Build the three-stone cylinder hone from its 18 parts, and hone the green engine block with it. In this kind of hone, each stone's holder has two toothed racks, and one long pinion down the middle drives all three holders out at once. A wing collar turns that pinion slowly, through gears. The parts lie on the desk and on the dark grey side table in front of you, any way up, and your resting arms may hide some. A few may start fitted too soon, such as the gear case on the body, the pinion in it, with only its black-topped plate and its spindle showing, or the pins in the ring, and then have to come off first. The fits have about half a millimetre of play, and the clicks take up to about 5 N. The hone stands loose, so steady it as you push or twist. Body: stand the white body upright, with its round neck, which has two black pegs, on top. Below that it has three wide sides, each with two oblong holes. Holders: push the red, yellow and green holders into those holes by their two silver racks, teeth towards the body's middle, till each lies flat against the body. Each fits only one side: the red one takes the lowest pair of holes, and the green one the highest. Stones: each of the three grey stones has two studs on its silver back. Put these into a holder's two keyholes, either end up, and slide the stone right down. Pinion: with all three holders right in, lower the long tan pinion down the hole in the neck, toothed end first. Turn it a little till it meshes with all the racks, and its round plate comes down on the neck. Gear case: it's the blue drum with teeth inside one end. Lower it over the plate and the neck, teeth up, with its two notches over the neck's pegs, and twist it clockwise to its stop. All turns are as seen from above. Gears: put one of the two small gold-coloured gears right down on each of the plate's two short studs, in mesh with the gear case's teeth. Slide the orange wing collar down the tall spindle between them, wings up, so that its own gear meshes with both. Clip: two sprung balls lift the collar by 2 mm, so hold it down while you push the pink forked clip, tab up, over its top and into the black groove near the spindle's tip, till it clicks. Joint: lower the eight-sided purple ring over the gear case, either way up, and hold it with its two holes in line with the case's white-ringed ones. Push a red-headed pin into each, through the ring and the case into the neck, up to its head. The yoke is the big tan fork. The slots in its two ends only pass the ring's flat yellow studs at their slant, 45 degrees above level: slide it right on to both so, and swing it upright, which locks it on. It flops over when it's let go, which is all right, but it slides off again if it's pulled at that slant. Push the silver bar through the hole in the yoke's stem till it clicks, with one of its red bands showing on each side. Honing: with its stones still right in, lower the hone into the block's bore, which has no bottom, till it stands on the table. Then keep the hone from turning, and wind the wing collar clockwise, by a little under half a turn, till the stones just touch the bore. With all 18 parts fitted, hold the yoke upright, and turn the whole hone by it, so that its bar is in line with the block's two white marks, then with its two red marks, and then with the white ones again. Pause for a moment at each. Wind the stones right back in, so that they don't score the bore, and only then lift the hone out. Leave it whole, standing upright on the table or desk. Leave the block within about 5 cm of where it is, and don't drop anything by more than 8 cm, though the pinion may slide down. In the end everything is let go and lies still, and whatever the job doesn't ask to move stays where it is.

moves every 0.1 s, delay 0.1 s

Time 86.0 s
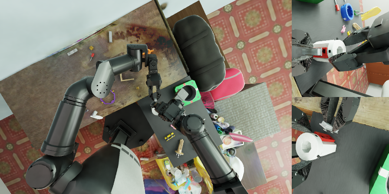C596 R516686210482596481572500431063e561583156 L515693224510550414401501489017e448618249

R499507500 L501501493
R499507500 L501501494
R499507500 L500501494
R499507500 L500501495
R499507500 L499501496
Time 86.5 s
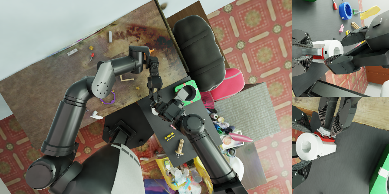C596 R516686210482596481572500431063e561583156 L516693221509549413401500490017e448618249

R499507500 L499502498
R499507500 L499502498
R499507500 L499503497
R499507500 L499503496
R499507500 L499502495
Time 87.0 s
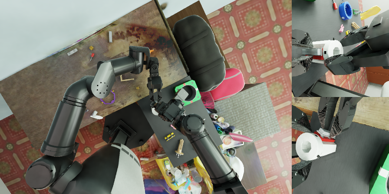C596 R516686210482596481572500431063e561583156 L516693221509549414401500489017e448617249

R499507500 L499501493
R499507500 L499500492
R499507500 L499500492
R499507500 L499501492
R499507500 L499502491
